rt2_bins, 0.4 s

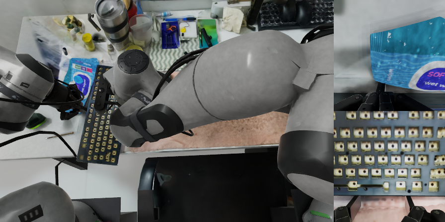R 348 221 3, 2 18 -98, 99 -13 -1, 72. L 370 375 8, -4 -37 -93, 99 -12 0, 0. Camera 49 96 811, 35 -1 -94, -4 -100 -1

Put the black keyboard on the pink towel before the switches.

0 128 128 126 128 128 128 45 128 128 128 128 128 128 255
